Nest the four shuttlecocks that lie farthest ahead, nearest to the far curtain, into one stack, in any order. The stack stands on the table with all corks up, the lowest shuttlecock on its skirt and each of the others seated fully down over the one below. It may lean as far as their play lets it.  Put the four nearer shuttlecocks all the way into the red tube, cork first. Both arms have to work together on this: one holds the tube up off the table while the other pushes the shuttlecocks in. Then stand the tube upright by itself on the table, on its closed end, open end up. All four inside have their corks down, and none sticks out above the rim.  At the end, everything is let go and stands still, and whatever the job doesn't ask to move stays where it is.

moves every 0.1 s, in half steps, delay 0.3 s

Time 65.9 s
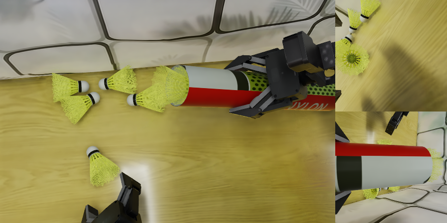C572 R524666312416554493486492599066e599645235 L469694274477566571429538441088e421643177

L497508514
L497508512
L493510512
L493512514
L493510514
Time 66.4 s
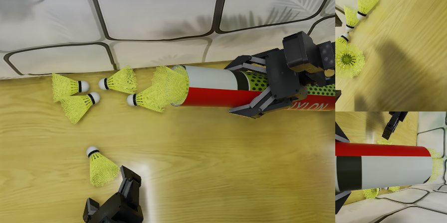C572 R524666312416554493486492599066e599645235 L468698277475566571430538440088e423645179

L495508514
L495508512
L497506510
L497506508
L497506508
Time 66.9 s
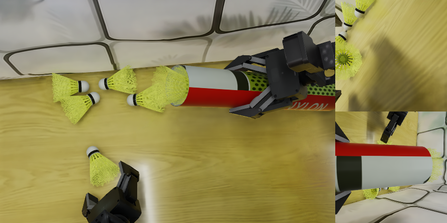C572 R524666312416554493486492599066e599645235 L467700280475566571430538440088e424646181

L495506510
L495506510
L495506510
L497506508
L497506510
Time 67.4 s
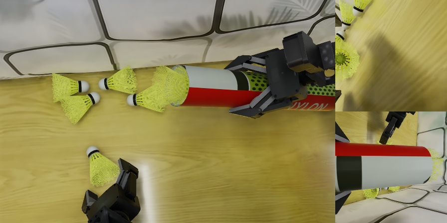C572 R524666312416554493486492599066e599645235 L467702282475566571430538440088e424646182

L497506510
L495506510
L497506508
L497504508
L498502504
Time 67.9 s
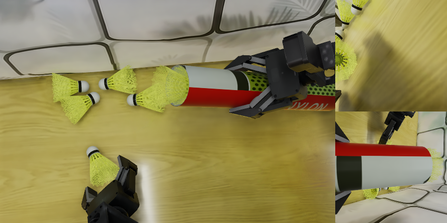C572 R524666312416554493486492599066e599645235 L466704284475566571430538440088e425647183

L498500504
hold
hold
L498500502500500500461
L498500500500500500461
L498500500500500500470
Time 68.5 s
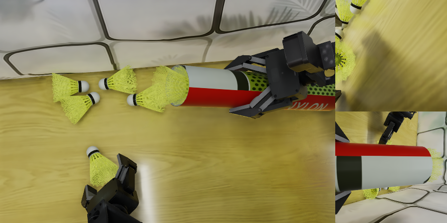C572 R524666312416554493486492599066e599645235 L466704284475566571430538440088e425647184

L500500500500500500490
hold
hold
hold
hold
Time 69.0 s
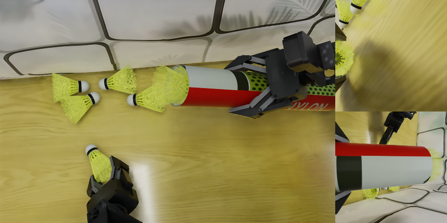C572 R524666312416554493486492599066e599645235 L466704285475566571430538440052e425647184

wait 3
L502490500496504492500
L506478498491508487500
L508458507487512481500
L513448513482514473500
L514430525484514471500
L516422529484514473500
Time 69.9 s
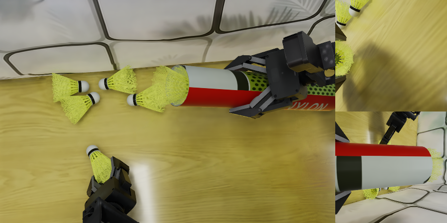C572 R524666312416554493486492599066e599645235 L467702284483572567430539440052e421645185

L518414533484514473500
L516408537484512473500
L514404539484512473500
L512404539486514471500
L508406538486514471500
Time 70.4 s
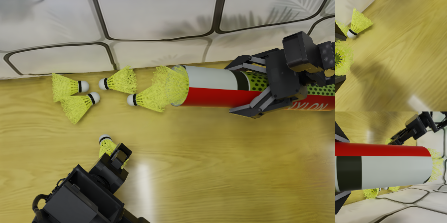C572 R524666312416554493486492599066e599645235 L473686288512584552434546441052e410641195

L506408536486512473500
L504412536488512471500
L506416532488514469500
L502424528486514471500
L502426526488514471500
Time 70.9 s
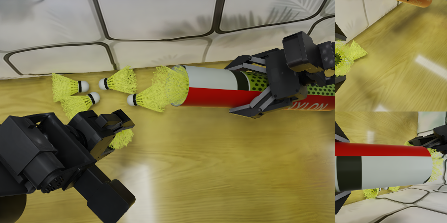C572 R524666312416554493486492599066e599645235 L478664294542584534440554441052e405638210

L499430522488514469500
L499436520488514469500
L499442518488514469500
L499446514488516469500
L499454512488516469500
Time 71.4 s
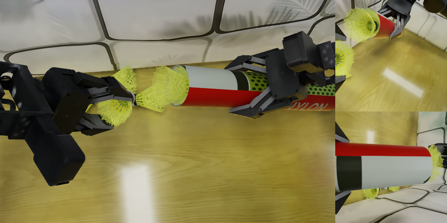C572 R524666312416554493486492599066e599645235 L479645299568572516448562442052e404635221

L499458510486516469500
L500466506486518469500
L500472506486518469500e506490532
L502482506484516469500e504488530
L500490504484516471500
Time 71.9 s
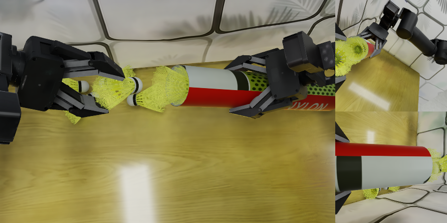C572 R524666312416554493486492599066e599645235 L479633301587550496458569441052e408635230

L502498502491510483500
L504500502498502494500
hold
hold
hold
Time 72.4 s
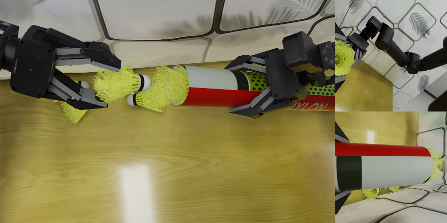C572 R524666312416554493486492599066e599645235 L479629301594528481466571438052e411635236

hold
L510506501
L518514505
L526518504
L526518504e497490512
L526518504e493488512
L520520505
L522518505
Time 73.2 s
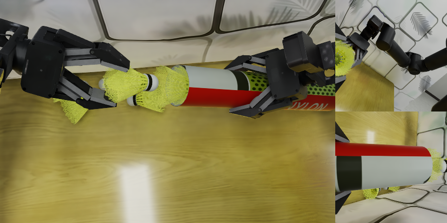C572 R524666312416554493486492599066e599645235 L483631302594528482467572439052e413636237

L526516504
L526516504
L524514502
L520514503e505496512
L518512503e505496512
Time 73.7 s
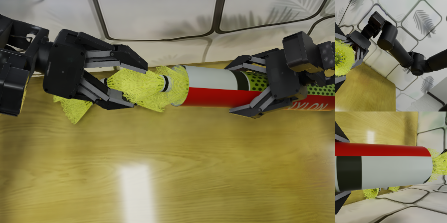C572 R524666312416554493486492599066e599645235 L489635303594528482467571438052e414635239

L516514503
L516512505
L516510503
L512508503
L510506501
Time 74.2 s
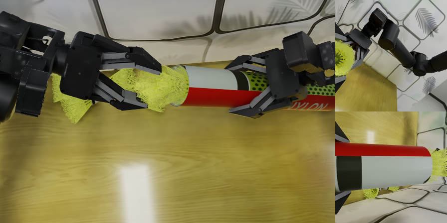C572 R524666312416554493486492599066e599645235 L494638304594528482467571438052e416636241

L510508501
L510508501
L512508501
L510506501
L510506501
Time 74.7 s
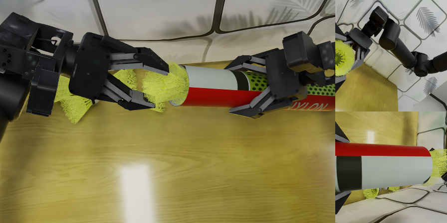C572 R524666312416554493486492599066e599645235 L496640305594528482467571438052e418637241

L510508501
L512508501
L510508501
L510506501
L510506501
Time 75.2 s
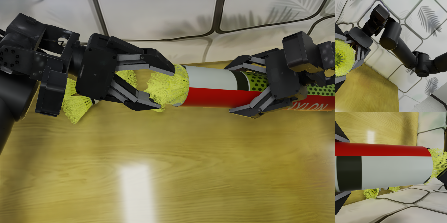C572 R524666312416554493486492599066e599645235 L498641305594528482467571438052e419637242

L510506501
L508506501
L506504500
L504504500
L502504500
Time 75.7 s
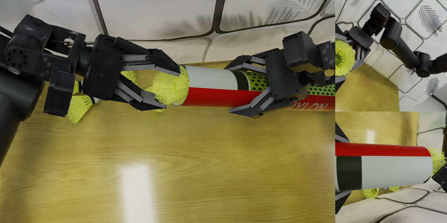C572 R524666312416554493486492599066e599645235 L500642305594528482467572438052e421638243

hold
hold
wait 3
L500500500500502500537
L500500500500502500537
L500496500500500500527
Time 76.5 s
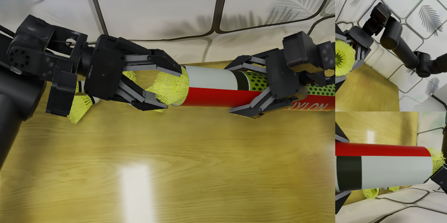C572 R524666312416554493486492599066e599645235 L501642305594528482467571438052e421638243

L500496500500500500509
hold
hold
hold
hold
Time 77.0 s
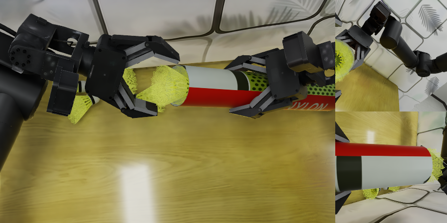C572 R524666312416554493486492599066e599645235 L501642305594528481466571439088e421638243

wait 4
L488500499502496504500
L476500498506492506500
L470500496510490507500
L474500494508492507500
L477506489509492509500
L479512487509490509500
L481516483509490509500
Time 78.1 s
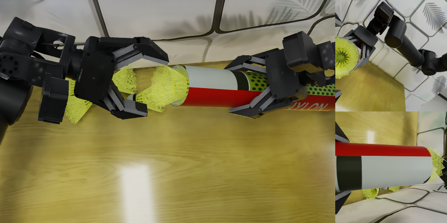C572 R524666312416554493486492599066e599645235 L496642305594533487466573440088e416637239

L481516483509490509500
L481516483509492509500
L487518483511490511500
L493522480511486513500
L495522478511486513500
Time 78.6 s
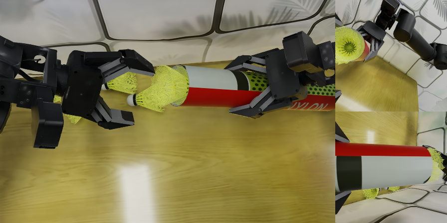C572 R524666312416554493486492599066e599645235 L491646302591542498465574443088e410636231

L497518480509490509500
L509516489504494506500
L520518497502496504500
L526518498502498502500
L528518496502498502500
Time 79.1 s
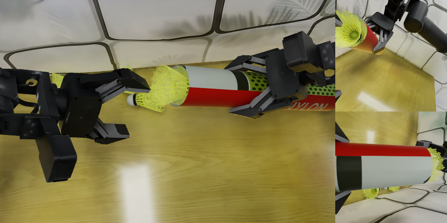C572 R524666312416554493486492599066e599645235 L489651299585551512463575445088e405636222

L524514497
L524512497
L526514500
L528518502
L528516504
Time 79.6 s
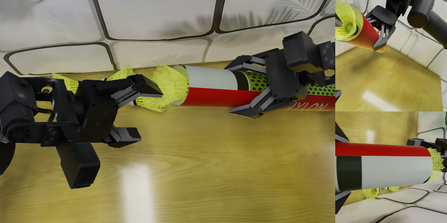C572 R524666312416554493486492599066e599645235 L493655299584553514462575446088e407639221

L524514504
L524512504
L524514502
L524514502
L520514501
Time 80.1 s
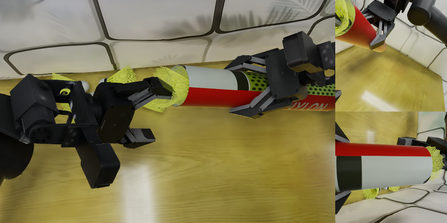C572 R524666312416554493486492599066e599645235 L499659299584552514462575446088e411641222

L518514501
L518514499e520512499
L518512499e518512499
L516510499
L514510499
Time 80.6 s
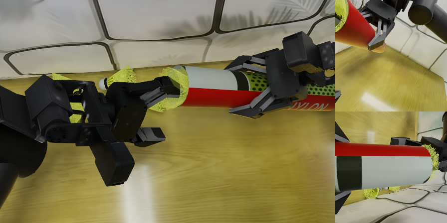C572 R524666312416554493486492599066e599645235 L504661301584552515463576446090e414643223

L516510499
L514508499
L514506499
L516508499
L516508497
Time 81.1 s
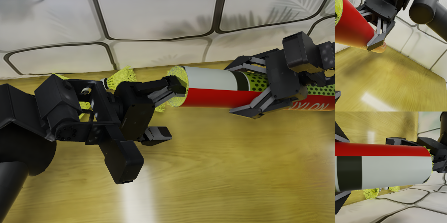C572 R524666312416554493486492599066e599645235 L506662302584552515463576446090e417644224

L516508497
R496498498 L518508497
R496498498 L520508497
R496496496 L520508495
R498498498 L516508497
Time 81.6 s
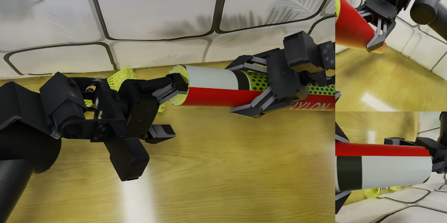C572 R525667312416554493487492599066e599645235 L508663303584552515463576446091e419645225

L512506497
L510506497
L508504498
L506504496
L504504496
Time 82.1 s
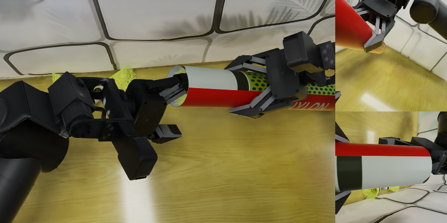C572 R524666312416554493486492599066e599645235 L510664303584552515463575446091e420645226

L504504496
L504502496
L504502496
L504502498
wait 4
L490494497
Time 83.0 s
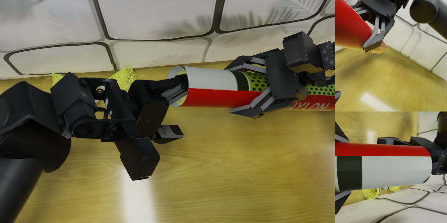C572 R524666312416554493486492599066e599645235 L511664303584552515463575446091e421645226

L480488495
L472482494
L480486497
L480484501
L474480500
L468478502
L470480500
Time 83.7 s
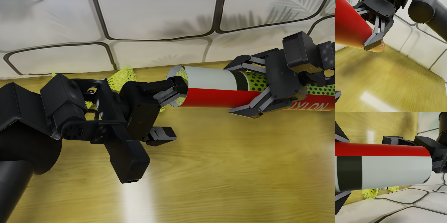C572 R524666312416554493486492599066e599645235 L508662301584552514462575446089e418644225

L470480500
L472480500
L470482502502494504500
L470484500502492504500
L468484498502492504500
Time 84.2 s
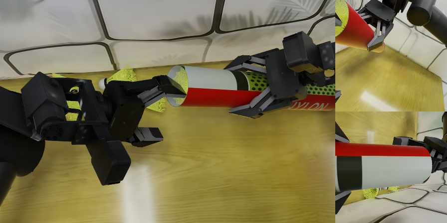C572 R524666312416554493486492599066e599645235 L501658300584552514462575446089e413642222

L468486498502490504500
L476488499502492504500
R500494500500504506490 L478498499503482510500
R502490500501506512490 L474506502503470516500
R504484498503508520490 L476510498503468514500
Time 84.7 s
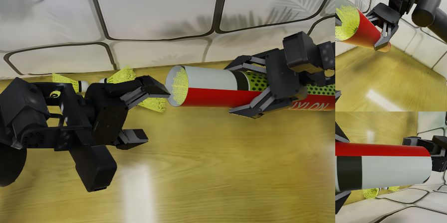C572 R524666312416554493486492599066e599645234 L495656299581555519463574444089e410641218

R504480498503512524490 L476512498503468512500
R504486498501510518490 L482508499501478510500
R504482498501508516490 L484508499500480508500
R506474500503508518490 L480514505503476510500
R506476498503508518490 L482514503500476508500
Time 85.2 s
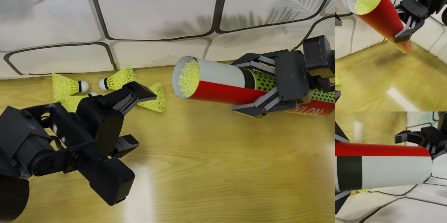C572 R525663312410543500494489599066e598646229 L490660299567564538469570436089e409641207

R506476498503508518490 L484514503500478506500
R506474500501508520490 L482516505500478506500
R508472500501510520490 L482518505499478508500
R506484500501508512490 L488508505498486504500
R506484498503506512490 L488508507500486504500
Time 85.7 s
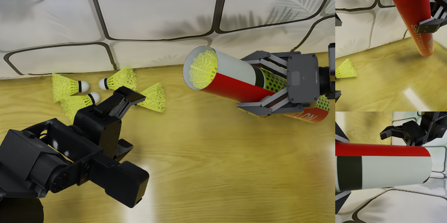C572 R527657312404529506503486599066e596648224 L485664300552569550476568431089e412643201

R506476500503506516490 L479514511498480506500
R508476500501508516490 L483518509496478506500
R506482500501506512490e503498486 L487510509498484504500
R506482498501506514490e505498486 L487512509498484504500
R508482498501506514490 L479518513496480506500
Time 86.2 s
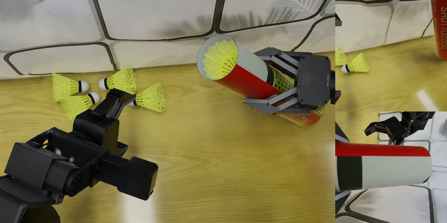C572 R529651312402516513510486598066e593649220 L480669301539573556484565426089e416646198

R510482497501508516490 L481520511496480504500
R508484500501506514490 L483514511498482504500
R506486500501506514490 L483514513496482506500
R508484500501506516490e505498488 L483516515494482506500
R508484500501508518490e509496485 L479516517494480504500
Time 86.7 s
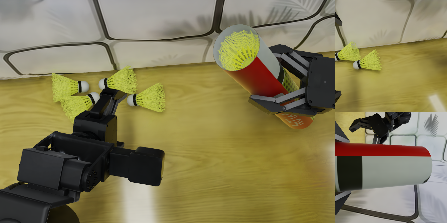C572 R531646312402504518517487598066e592650216 L476673304526576559493563423089e422649198

R506490498499506512490 L481514515496482504500
R504492498499506512490 L483514515496482504500
R506488500501506516490 L481514517494480506500
R508488500501508518490 L479516519492480506500
R508490500499506514490e509496489 L483512517494484504500
